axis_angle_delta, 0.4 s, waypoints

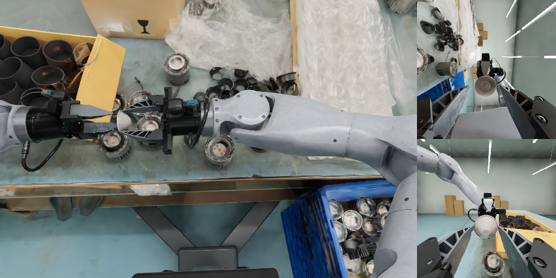R 352 157 237, 1 100 0, 100 -1 0, 44. L 351 188 235, 0 -100 0, 0 0 100, 57. Camera 101 -1 777, 36 -1 -93, -4 -100 0

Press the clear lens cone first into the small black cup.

right position: 0.0 0.8 -0.1; rotation: -0.96 0.25 -0.14 0.2; gripper: 3.3
left position: 0.0 0.0 -0.1; rotation: 0.86 0.50 -0.09 0.1; gripper: 5.3
